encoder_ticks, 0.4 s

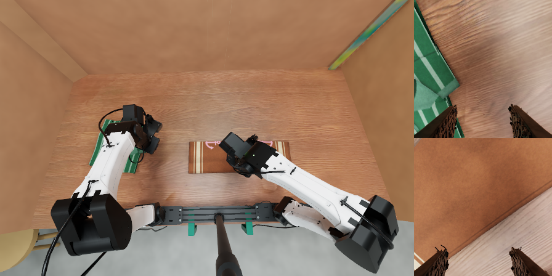R joints 46 79 55 -57 7 85, 195 -89 112, 17 0 -99, -65 -75 -11, 41. L joints 5 86 58 -53 -2 30, 282 281 113, 14 5 -99, -41 -90 -11, 42. Camera 67 35 782, 34 0 -94, -3 -100 -2
2568,2943,2669,1394,2123,3018,41,2109,3031,2711,1442,2020,2390,42

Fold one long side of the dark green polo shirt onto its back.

2659,3331,3129,1258,2074,2769,42,2272,3393,3125,1291,2051,2131,43
